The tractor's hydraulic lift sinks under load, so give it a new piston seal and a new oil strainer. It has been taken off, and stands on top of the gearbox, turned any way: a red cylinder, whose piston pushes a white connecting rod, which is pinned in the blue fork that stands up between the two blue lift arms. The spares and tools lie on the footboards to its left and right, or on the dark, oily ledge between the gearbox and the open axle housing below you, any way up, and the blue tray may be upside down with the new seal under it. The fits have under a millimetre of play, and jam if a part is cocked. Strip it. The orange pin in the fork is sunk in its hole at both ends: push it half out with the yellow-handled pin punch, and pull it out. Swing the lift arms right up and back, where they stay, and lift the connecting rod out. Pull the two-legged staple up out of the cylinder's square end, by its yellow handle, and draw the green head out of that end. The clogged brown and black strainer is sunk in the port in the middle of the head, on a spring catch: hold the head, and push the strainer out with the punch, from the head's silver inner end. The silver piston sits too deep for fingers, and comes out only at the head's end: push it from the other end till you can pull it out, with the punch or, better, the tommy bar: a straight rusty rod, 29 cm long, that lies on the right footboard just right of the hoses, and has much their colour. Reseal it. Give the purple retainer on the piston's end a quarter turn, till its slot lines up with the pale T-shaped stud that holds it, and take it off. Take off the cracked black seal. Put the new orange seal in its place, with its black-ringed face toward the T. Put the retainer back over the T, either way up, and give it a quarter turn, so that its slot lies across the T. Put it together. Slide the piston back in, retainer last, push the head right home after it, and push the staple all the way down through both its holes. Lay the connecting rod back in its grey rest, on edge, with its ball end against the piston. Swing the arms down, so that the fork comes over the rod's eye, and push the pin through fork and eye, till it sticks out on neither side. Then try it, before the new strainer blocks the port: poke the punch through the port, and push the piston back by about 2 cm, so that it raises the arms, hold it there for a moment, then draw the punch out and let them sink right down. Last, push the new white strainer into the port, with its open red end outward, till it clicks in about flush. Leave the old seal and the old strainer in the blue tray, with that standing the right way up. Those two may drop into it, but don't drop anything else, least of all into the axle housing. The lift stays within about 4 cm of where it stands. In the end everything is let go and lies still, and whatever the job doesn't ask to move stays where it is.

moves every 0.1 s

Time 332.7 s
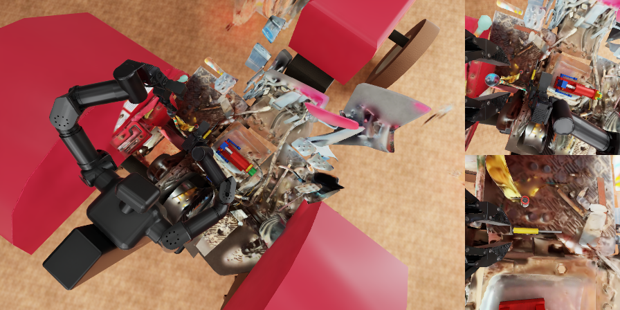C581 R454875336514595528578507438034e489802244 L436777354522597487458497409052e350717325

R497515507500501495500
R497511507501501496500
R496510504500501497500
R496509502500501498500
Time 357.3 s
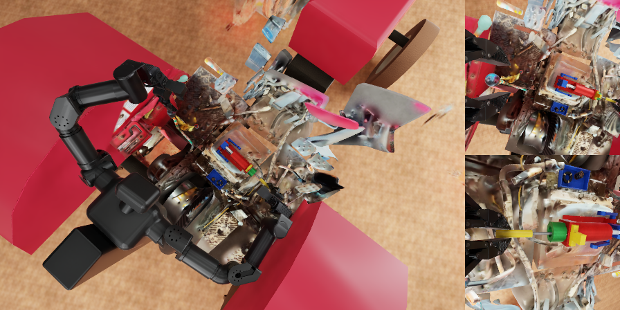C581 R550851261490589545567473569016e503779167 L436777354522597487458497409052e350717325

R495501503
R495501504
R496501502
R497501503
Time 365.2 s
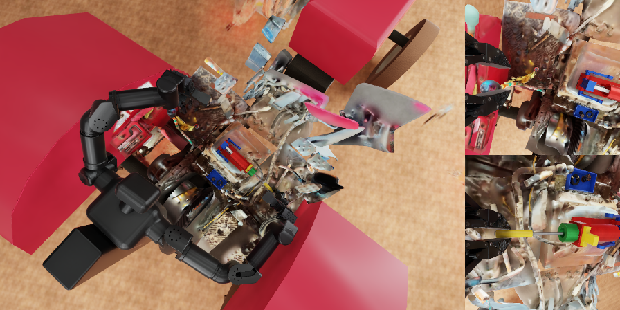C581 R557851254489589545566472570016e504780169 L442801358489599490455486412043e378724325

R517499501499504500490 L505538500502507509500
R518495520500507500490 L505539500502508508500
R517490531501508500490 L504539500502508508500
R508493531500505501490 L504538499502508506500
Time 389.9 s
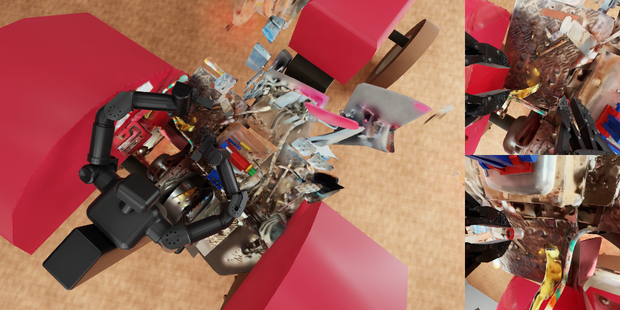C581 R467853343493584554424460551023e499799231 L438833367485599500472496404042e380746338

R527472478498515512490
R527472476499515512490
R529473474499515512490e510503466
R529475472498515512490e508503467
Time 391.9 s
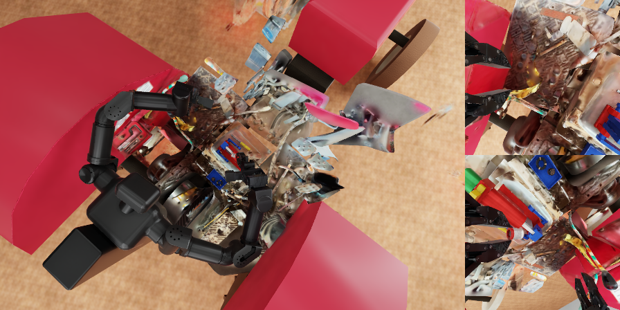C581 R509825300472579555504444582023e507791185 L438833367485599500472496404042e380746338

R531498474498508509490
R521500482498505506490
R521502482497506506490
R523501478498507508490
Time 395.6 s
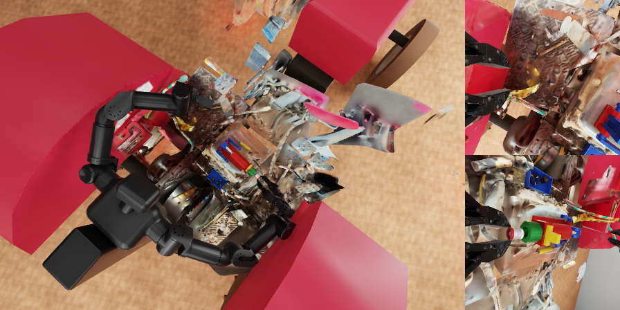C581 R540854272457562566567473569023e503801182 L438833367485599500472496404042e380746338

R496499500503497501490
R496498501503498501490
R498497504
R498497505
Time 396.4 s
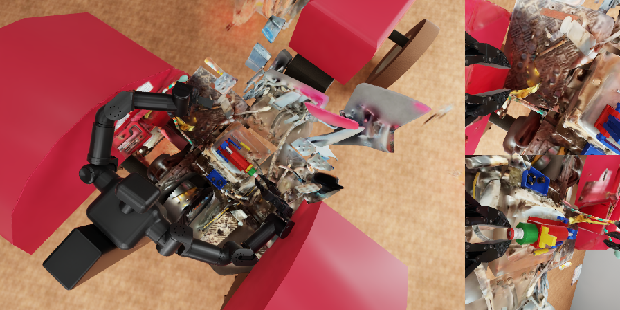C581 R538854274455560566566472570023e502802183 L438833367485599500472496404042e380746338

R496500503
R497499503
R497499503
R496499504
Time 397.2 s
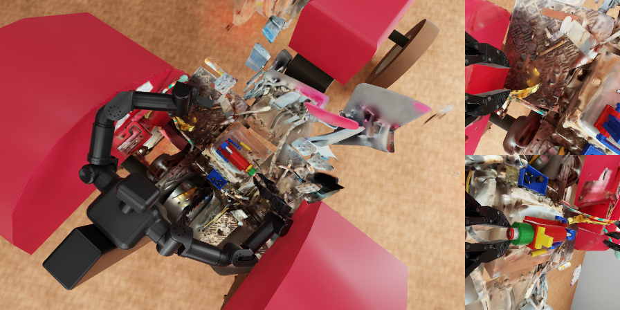C581 R535854276455560566566472570023e502802181 L438833367485599500472496404042e380746338

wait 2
R499499501
R498499502
R498500502
R498500502
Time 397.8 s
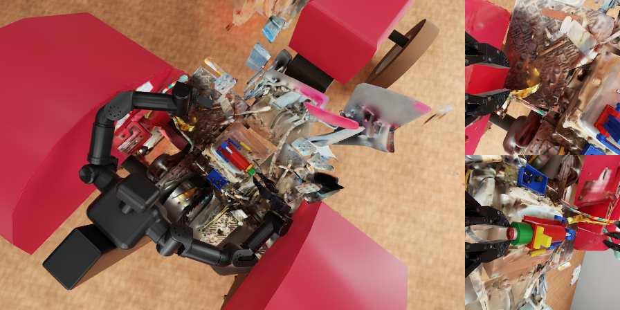C581 R535854277455560566566472570023e502802181 L438833367485599500472496404042e380746338

R498500501
hold
hold
hold
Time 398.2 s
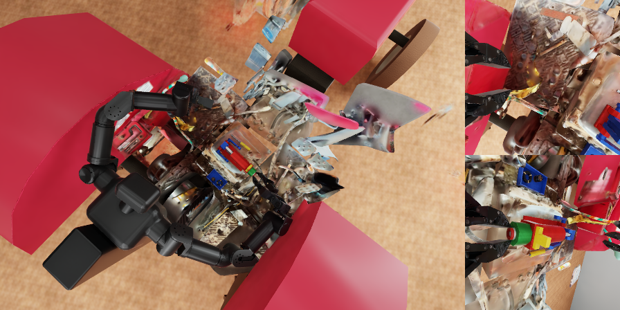C581 R534854277455560566566472570023e502802181 L438833367485599500472496404042e380746338

R500500500500500500520
R500500500500500500520
R500500500500500500516
R500500500500500500506
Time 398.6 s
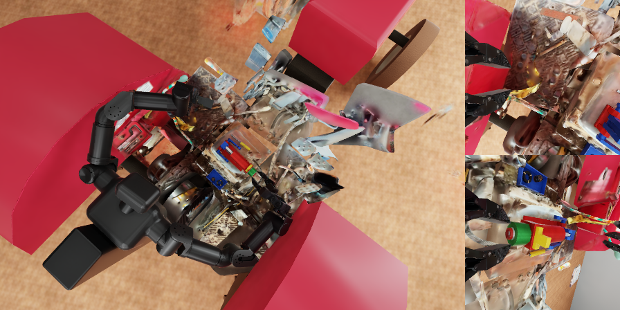C581 R534854277455560566566472570041e502802181 L438833367485599500472496404042e380746338

hold
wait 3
R505500495
R509500492
R510499493
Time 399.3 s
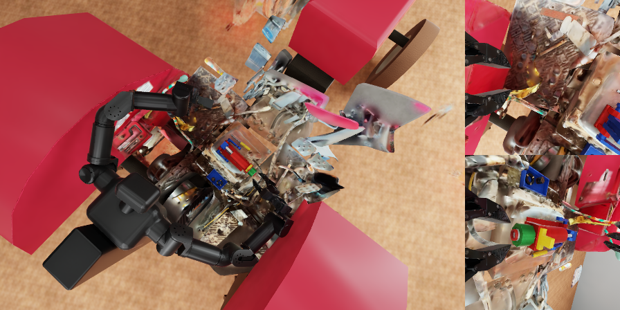C581 R536855275455560566566472570042e502802182 L438833367485599500472496404042e380746338

R508498495
R506498496
R505498497
R503498499
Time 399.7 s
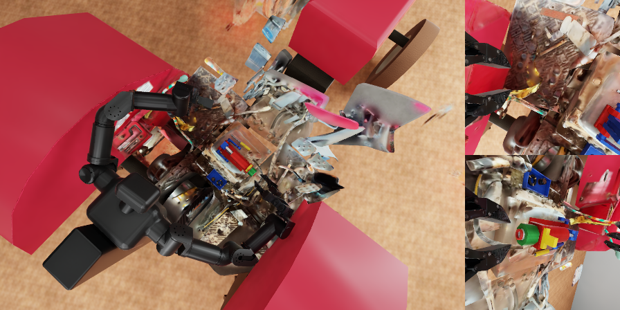C581 R538854273455560566566472570042e502802183 L438833367485599500472496404042e380746338

R501498500502503506460
R500498501503506512460
R499502500503507515469
R498501500503507516489
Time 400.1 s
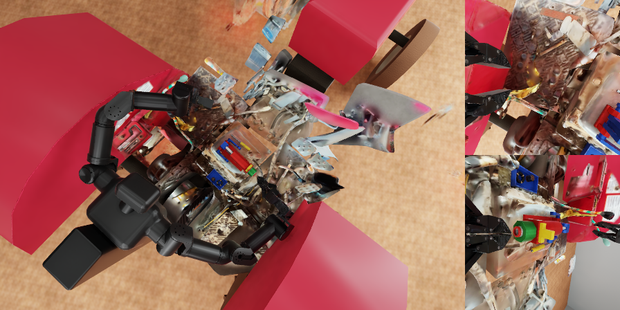C581 R538853273452549572575481563000e501805184 L438833367485599500472496404042e380746338

R498501500503507516500
R499501499503506515500
R499502499503506515500
R499501500503507515500
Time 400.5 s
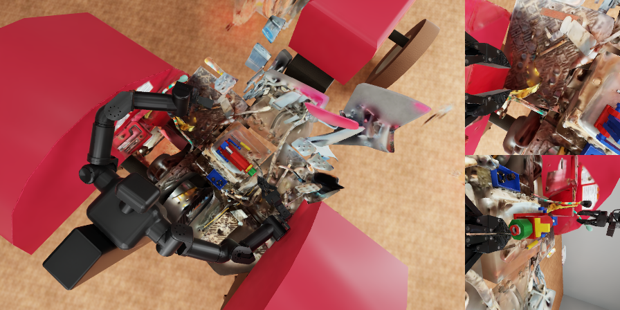C581 R538852273449534579583496555000e500808184 L438833367485599500472496404042e380746338

R498501500503507515500
R498501500504507515500
R497501501504507515500
R497502500503507515500
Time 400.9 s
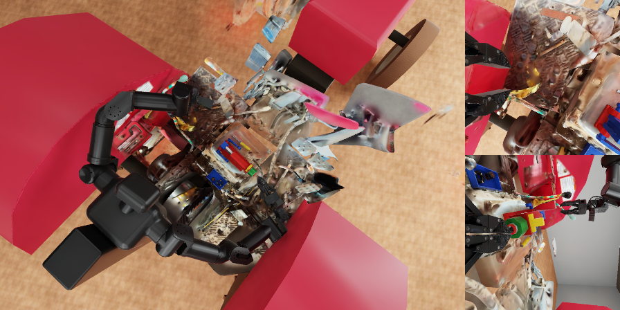C581 R537852274452519586588512546000e497811183 L438833367485599500472496404042e380746338

R497501500503506515500
R497501501503506515500
R498501501502504509500
R498502500501501503500
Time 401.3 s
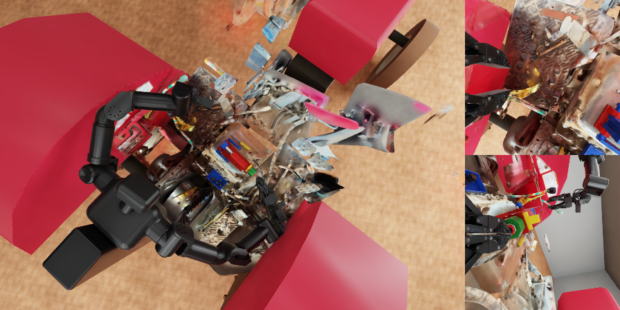C581 R537852274456509589588524541000e495813181 L438833367485599500472496404042e380746338

hold
hold
hold
hold
R498498501
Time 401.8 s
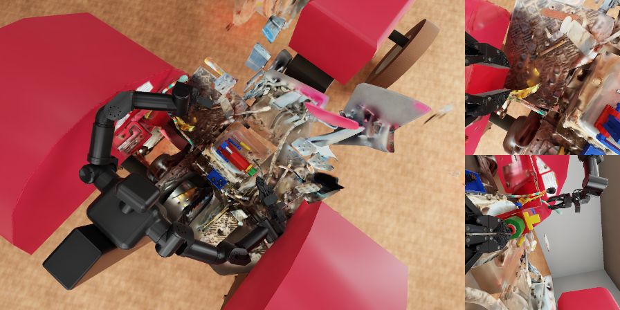C581 R536852274456508589588525541000e495813181 L438833367485599500472496404042e380746338

R496499503
R495500503499499500500
R495500502
R496500502
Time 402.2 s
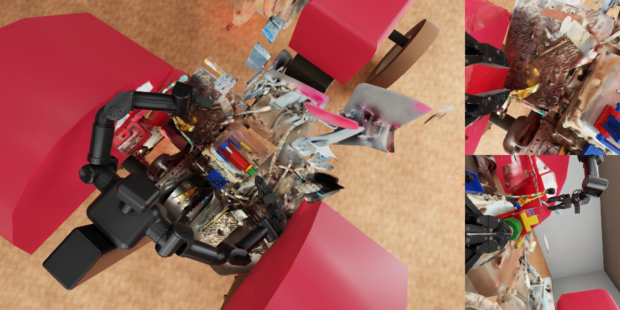C581 R535851275455509589588524542000e495813180 L438833367485599500472496404042e380746338

R495502502
R495502503
R496502502
R496502502
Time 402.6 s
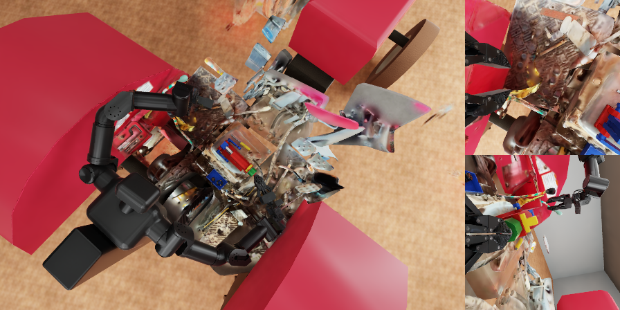C581 R534851277455509589588524541000e495813179 L438833367485599500472496404042e380746338

R495502503
R494502503
R494502503
R495502502
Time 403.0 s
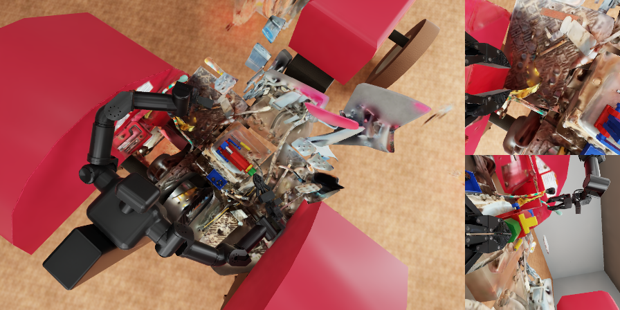C581 R532851278456509589588524541000e495813179 L438833367485599500472496404042e380746338

R495502502
R495502502
R500500500500500500500
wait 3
R505501494
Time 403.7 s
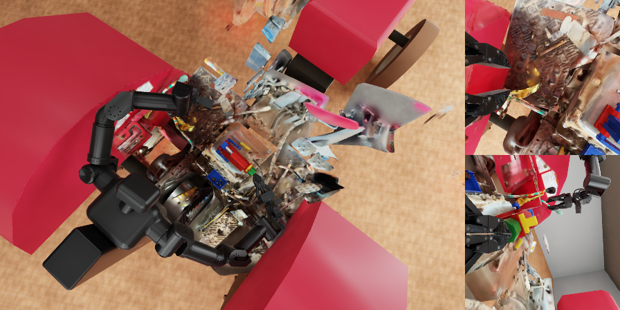C581 R532851278456509589588524541000e495813178 L438833367485599500472496404042e380746338

R510501489
R513501488
R509500493
R507500495
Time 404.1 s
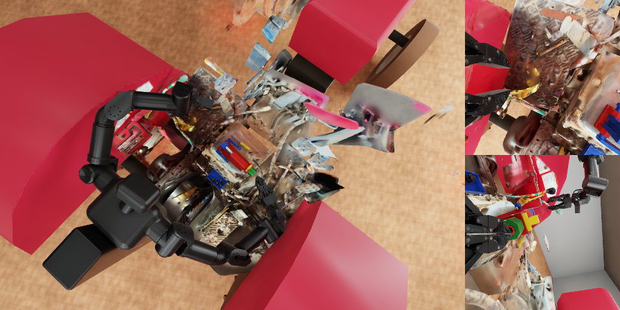C581 R536851274456509589588524541000e495813180 L438833367485599500472496404042e380746338

R506500495
R507501494499500500500
R506501495
R505501496
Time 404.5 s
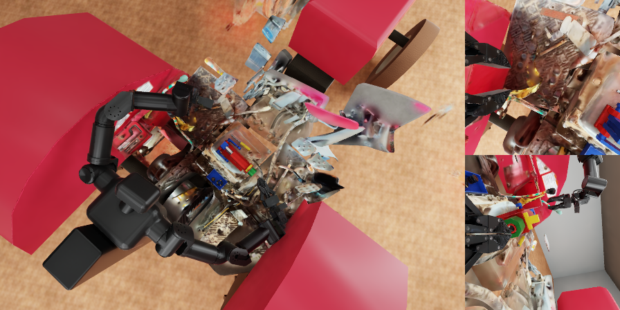C581 R539851271456509589588524541000e496813181 L438833367485599500472496404042e380746338

R503502496
R503502496
R504501496
R502501498500500500540
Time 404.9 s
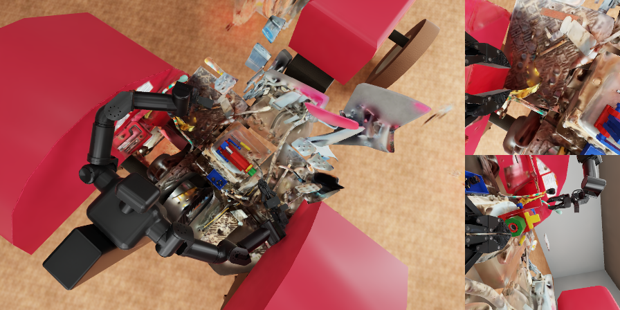C581 R540851270456509589588525541000e496813182 L438833367485599500472496404042e380746338

R501501500500500500540
R499501500499500500533
R499501500499500500514
R500502499
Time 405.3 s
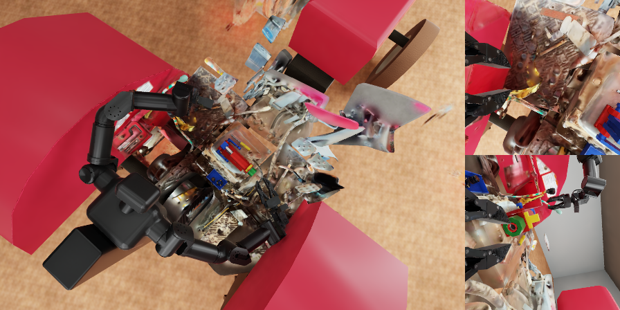C581 R540851270456509589588524541039e496813182 L438833367485599500472496404042e380746338

R500502499
R499502499
R499502499
R499502499
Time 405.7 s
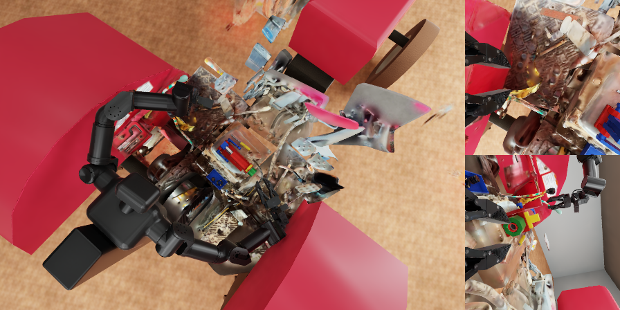C581 R540851270456509589588525541039e496813183 L438833367485599500472496404042e380746338

hold
hold
hold
hold
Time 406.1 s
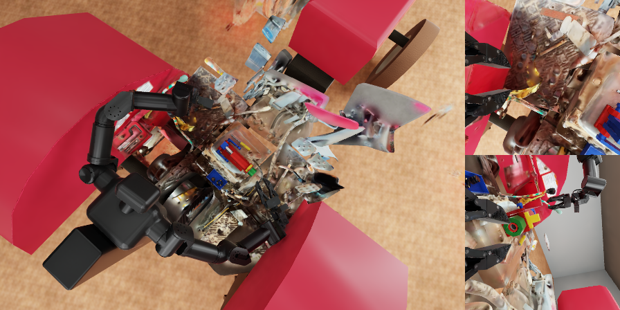C581 R540851270456509589588525541039e496813182 L438833367485599500472496404042e380746338

hold
hold
hold
hold
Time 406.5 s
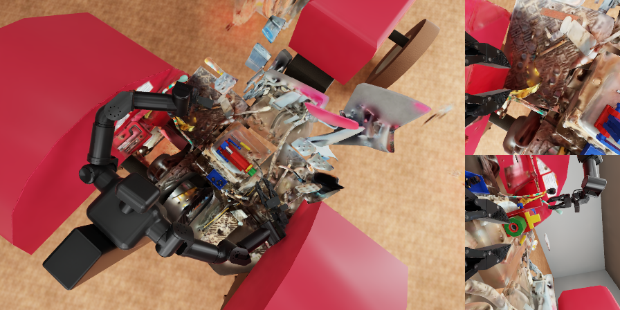C581 R540852270456510589588525541039e496813182 L438833367485599500472496404042e380746338

done
